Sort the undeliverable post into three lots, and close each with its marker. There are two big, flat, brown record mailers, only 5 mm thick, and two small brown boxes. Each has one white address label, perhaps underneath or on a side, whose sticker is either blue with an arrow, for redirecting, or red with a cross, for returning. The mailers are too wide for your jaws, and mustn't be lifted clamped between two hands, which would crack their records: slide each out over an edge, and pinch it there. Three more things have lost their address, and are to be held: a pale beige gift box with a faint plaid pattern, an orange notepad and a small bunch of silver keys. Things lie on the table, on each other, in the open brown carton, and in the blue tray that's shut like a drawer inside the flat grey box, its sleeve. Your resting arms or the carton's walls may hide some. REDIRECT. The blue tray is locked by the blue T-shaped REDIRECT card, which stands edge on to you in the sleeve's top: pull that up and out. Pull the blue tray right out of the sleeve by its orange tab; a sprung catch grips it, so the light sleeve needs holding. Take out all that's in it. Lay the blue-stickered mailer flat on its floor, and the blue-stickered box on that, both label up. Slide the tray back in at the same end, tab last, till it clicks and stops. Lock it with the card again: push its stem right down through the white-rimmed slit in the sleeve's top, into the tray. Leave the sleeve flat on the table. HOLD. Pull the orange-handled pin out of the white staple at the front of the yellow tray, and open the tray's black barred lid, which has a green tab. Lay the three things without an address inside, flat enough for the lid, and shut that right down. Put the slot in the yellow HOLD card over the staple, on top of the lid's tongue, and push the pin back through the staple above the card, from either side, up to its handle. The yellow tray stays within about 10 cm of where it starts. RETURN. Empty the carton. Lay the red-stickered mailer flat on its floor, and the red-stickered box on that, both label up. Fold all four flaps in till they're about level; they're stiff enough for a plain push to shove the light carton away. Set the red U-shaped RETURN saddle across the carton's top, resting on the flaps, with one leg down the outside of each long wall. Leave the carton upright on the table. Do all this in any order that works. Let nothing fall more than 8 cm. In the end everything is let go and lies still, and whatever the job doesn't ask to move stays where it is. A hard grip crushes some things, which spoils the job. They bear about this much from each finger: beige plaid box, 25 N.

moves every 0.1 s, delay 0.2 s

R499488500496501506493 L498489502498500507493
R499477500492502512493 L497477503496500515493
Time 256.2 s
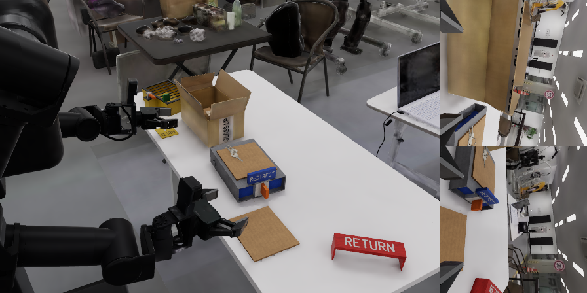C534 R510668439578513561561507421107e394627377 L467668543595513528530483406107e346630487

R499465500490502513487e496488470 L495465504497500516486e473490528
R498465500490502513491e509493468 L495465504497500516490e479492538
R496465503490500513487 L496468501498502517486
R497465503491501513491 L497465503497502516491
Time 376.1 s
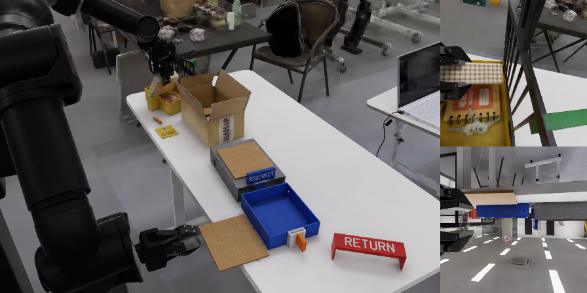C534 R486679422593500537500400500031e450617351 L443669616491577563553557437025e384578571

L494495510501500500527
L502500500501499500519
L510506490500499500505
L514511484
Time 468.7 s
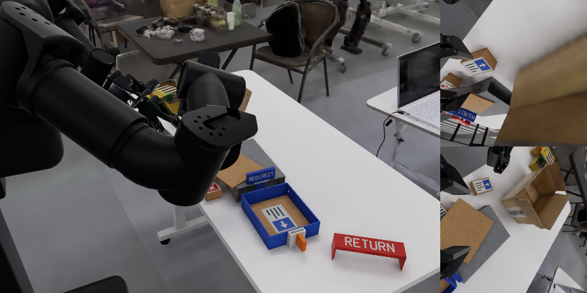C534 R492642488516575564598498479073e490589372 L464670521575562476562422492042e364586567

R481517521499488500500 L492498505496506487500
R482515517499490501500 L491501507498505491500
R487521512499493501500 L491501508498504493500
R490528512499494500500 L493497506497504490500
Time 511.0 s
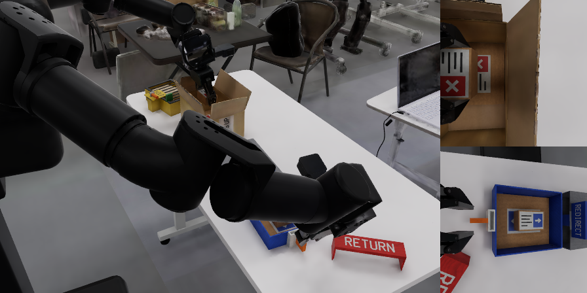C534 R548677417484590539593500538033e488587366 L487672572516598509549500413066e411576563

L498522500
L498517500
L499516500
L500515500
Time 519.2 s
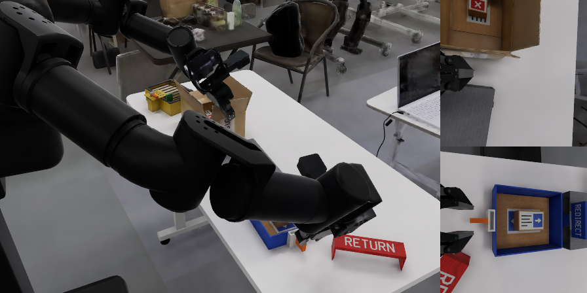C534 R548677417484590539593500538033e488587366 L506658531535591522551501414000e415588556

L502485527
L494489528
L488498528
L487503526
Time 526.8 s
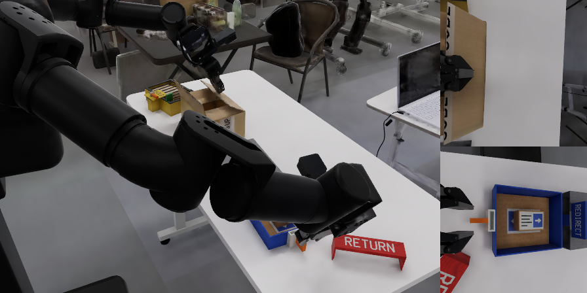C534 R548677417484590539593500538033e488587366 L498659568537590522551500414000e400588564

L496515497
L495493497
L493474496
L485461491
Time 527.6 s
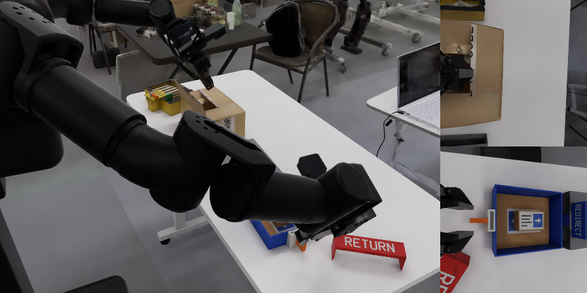C534 R548677417484590539593500538033e488587366 L487647562536591522551500414000e390585568

L469486482e472497504
L472493483
L471497484
L469499483
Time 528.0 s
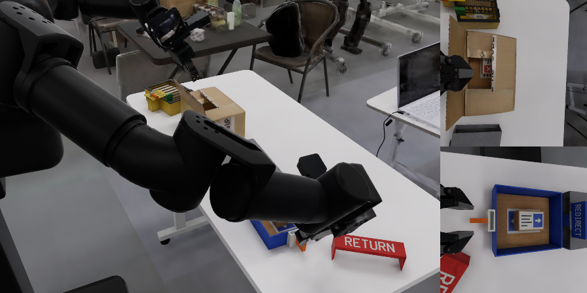C534 R548677417484590539593500538033e488587366 L476639555537591522551500414000e379581570

L469501482
L481516489
L492531496
L495525498
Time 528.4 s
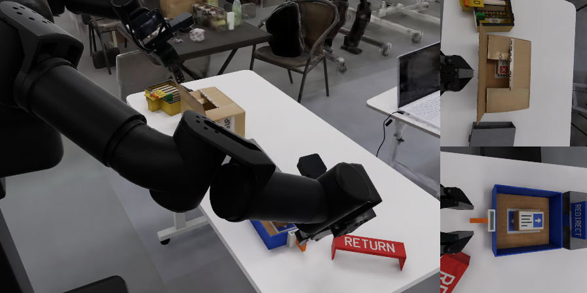C534 R548677417484590539593500538033e488587366 L466640550538590522551500414000e371579570

L500525500
L507530503
L506535502
L513517506
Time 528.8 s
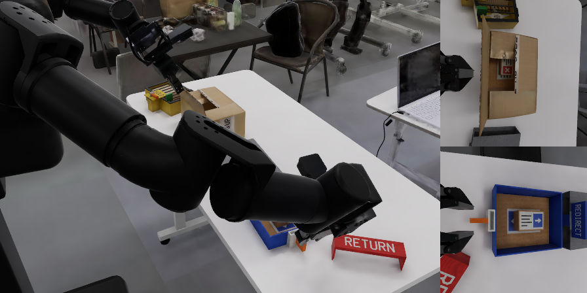C534 R548677417484590539593500538033e488587366 L466651551537590522550500414000e372582570

L520500510
L527495514
L529498514
L527506513
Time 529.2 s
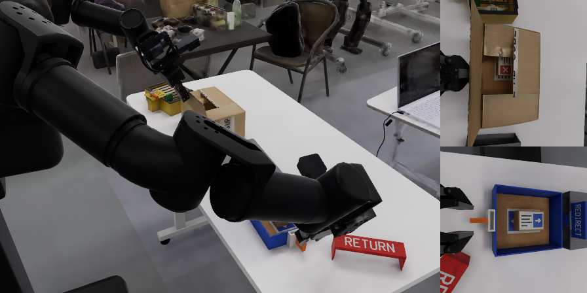C534 R548677417484590539593500538033e488587366 L473656554536591521550501414000e377586568

L525512512
L524510513e520513493
L524504513e522510493
L522505511
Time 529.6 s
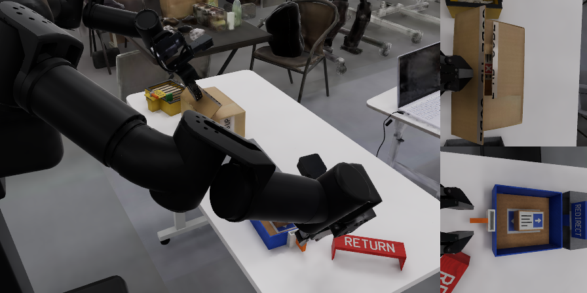C534 R548677417484590539593500538033e488587366 L482659560536591522550501413000e385589567

L517510509
L510512504
L504512501
L497492496
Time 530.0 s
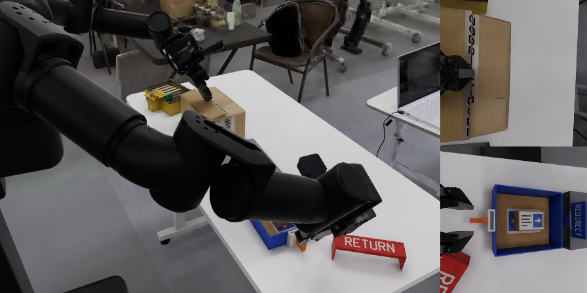C534 R548677417484590539593500538033e488587366 L489663564536591522551500414000e390592565

L492474494
L480465487
L470463483
L464466478
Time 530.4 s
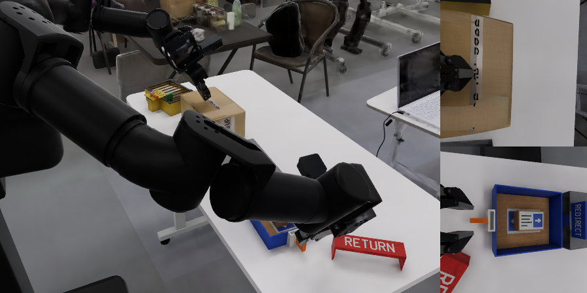C534 R548677417484590539593500538033e488587366 L485655561536591522551500414000e387589566

L463468478
L478480487
L493494496
Le500505498
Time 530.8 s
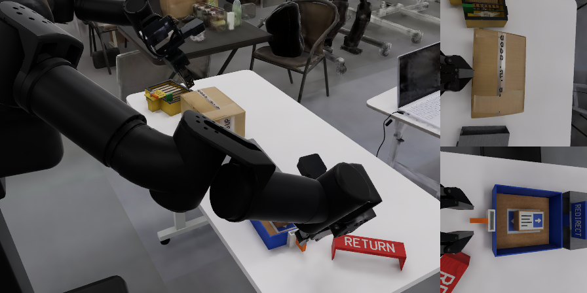C534 R548677417484590539593500538033e488587366 L472643553537591522550500414000e377584569

hold
hold
hold
hold
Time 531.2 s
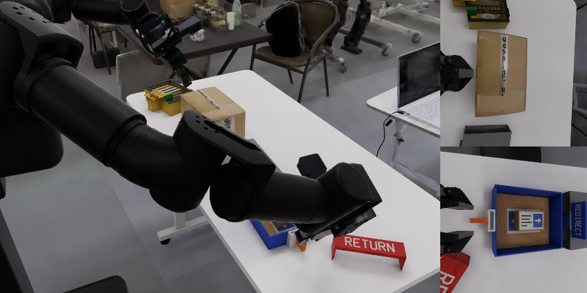C534 R548677417484590539593500538033e488587366 L472643553536591522551500414000e376585569

hold
L507503487500501498514
L514506474501501497507
L516509465501502496505
L511508474501502498500
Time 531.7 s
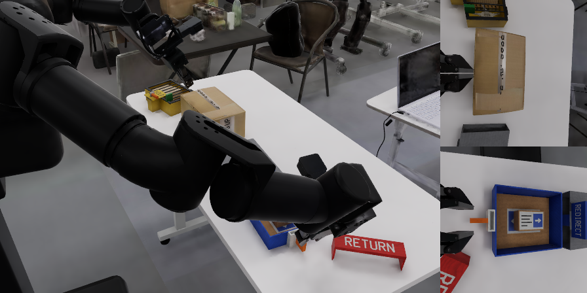C534 R548677417484590539593500538033e488587366 L475644549539589523551500414007e378587568

L510508475501502498500
L515508472501502496500
L515511464501502496500
L510508475
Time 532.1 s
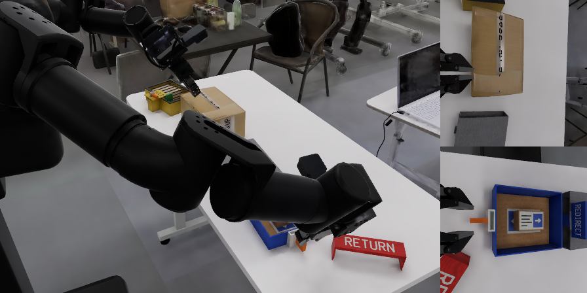C534 R548677417484590539593500538033e488587366 L481647539544586524549500413005e384593565

L510508474500502498510
L514507472502502497510
L515511465501502497507
L510508475
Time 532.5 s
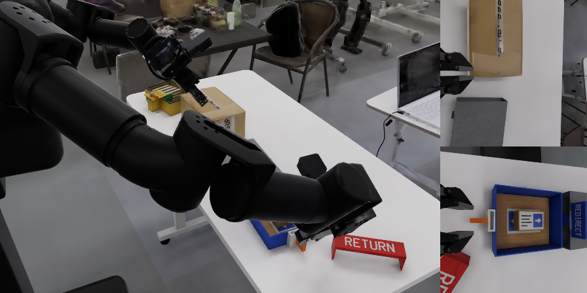C534 R548677417484590539593500538033e488587366 L487649528548584526547500412012e390600561

L510508476501502498509
L514508473502502496509
L515511465501502496507e521513483
L510509476e515507488
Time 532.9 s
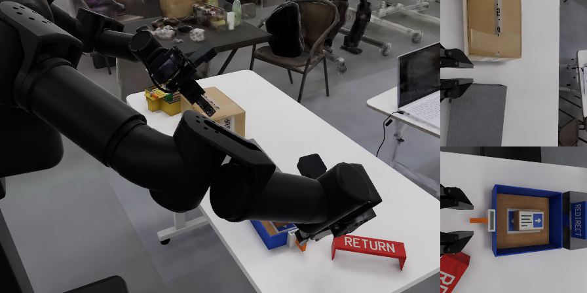C534 R548677417484590539593500538033e488587366 L493652518553580526545499411020e397605555

L511507476501502498506
L516506474502501496506
L516509466502502496500
L510507476
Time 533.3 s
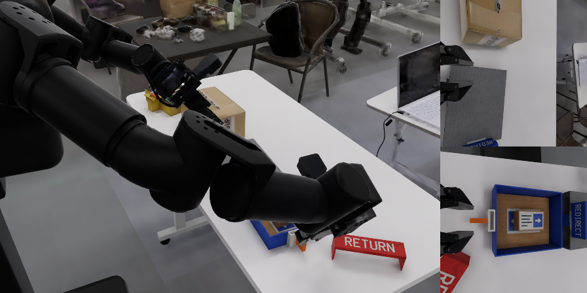C534 R548677417484590539593500538033e488587366 L499655508558577527544499410026e404609549

L510508476501501499506
L514508473502501497506
L516510465502502496500
L510508477501502498500
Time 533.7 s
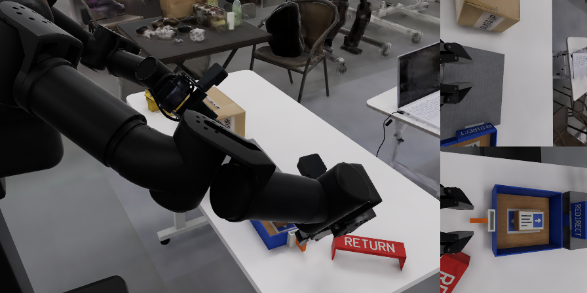C534 R548677417484590539593500538033e488587366 L504657497561574528542500409031e410613541

L510508476501502498500
L514508473502501497500
L514509466501502497500
L510508476500501498500
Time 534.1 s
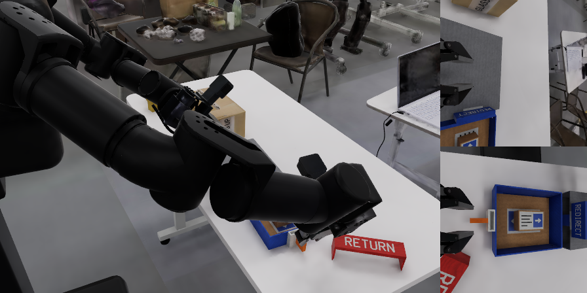C534 R548677417484590539593500538033e488587366 L510660487565570529540500408033e415616533

L508507481501501498500
L508506483
L507506482501501498500
L506505486
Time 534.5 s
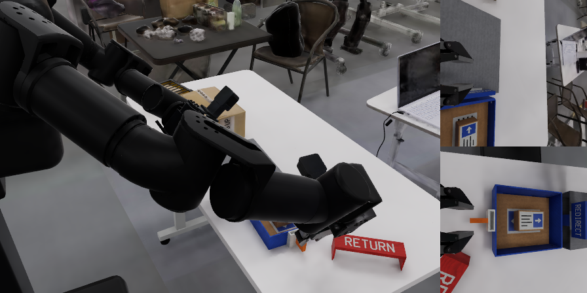C534 R548677417484590539593500538033e488587366 L514662478568567529539500408033e419617524

L504505488
L503503491500501499500
L503503492
L502504493
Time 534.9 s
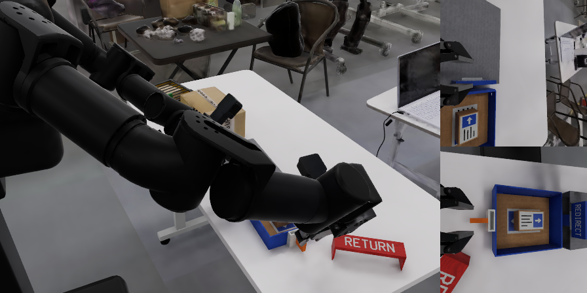C534 R548677417484590539593500538033e488587366 L517663474570566529538500408033e421618520

L502503492
L503502493501500499500
L502502495
L500502497
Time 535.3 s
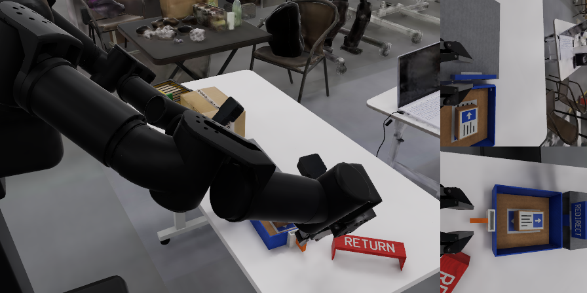C534 R548677417484590539593500538033e488587366 L518664471571564529538500408033e422618518

L499502499
L499501499
L499501499
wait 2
L507508501
L513514503500501501500
L512515505
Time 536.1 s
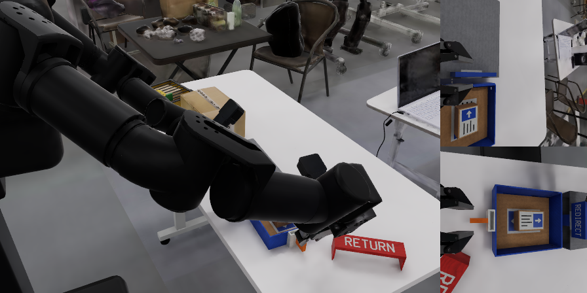C534 R548677417484590539593500538033e488587366 L519666470571564529537500407033e423618516

L511511505
L510508505
L509505505
L508504504
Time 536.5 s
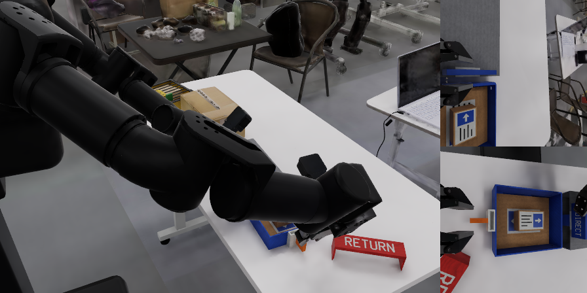C534 R548677417484590539593500538033e488587366 L524671472570565528537500407033e425618513

L507503503
L505502503
L506502503
L507503503
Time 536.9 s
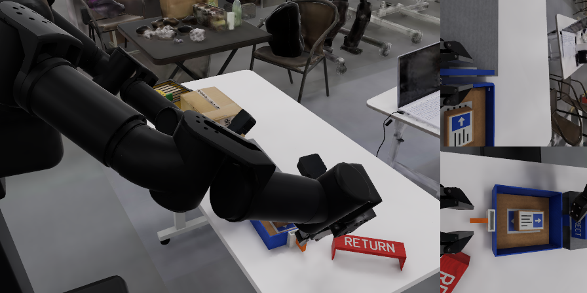C534 R548677417484590539593500538033e488587366 L526673473570565528537501407033e426617512

L505502503
L503500503
L502498502e504496503
L502498501501500499468
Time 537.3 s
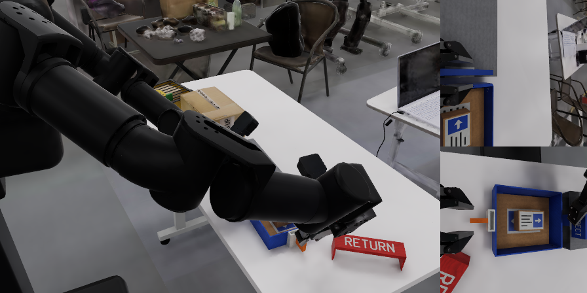C534 R548677417484590539593500538033e488587366 L527675473570565528537501407033e426617511

L502498502501500499468
L501500502500500500478
L500500501500500500492
L500500501500500500492
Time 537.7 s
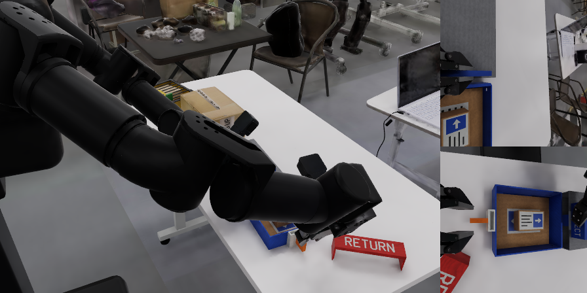C534 R548677417484590539593500538033e488587366 L528674473571565528537501407009e427616511

L500500501500500500492
hold
hold
hold
hold
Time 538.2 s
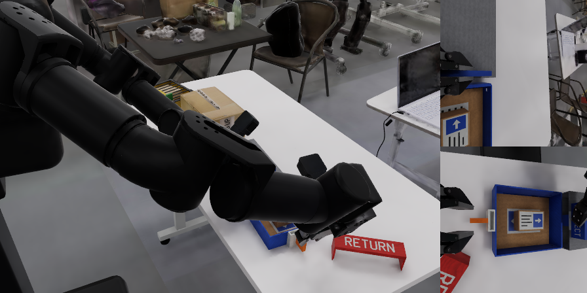C534 R548677417484590539593500538033e488588367 L528674474571565528537501407009e427616512

R499511504 L500495500
R497522508 L500489500
R495526510 L501480500
R494525509 L501473500
R496518506 L502469500
R497513504 L502468500
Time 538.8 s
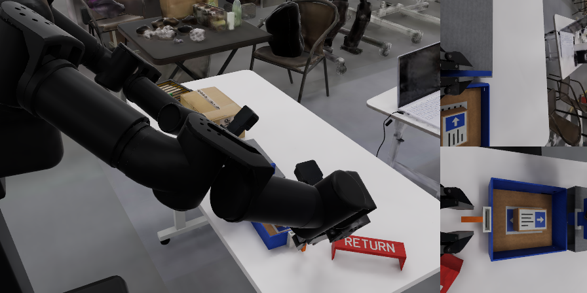C534 R547685421484590540593500538033e488592371 L527668473570565529537501407009e428615514

R499507501 L497481514
R499503501 L491494528
L490503529
R500501500499500500467 L489503526
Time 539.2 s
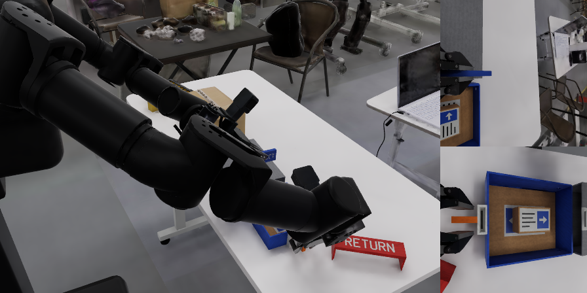C534 R547688422484590540593500538033e488594374 L526660477571564528536501407009e427613519

R499501500499500500467 L487502528
R499501501500500500479 L489503527
R500500501500500500493 L491502521
R500500500500500500492 L492502518
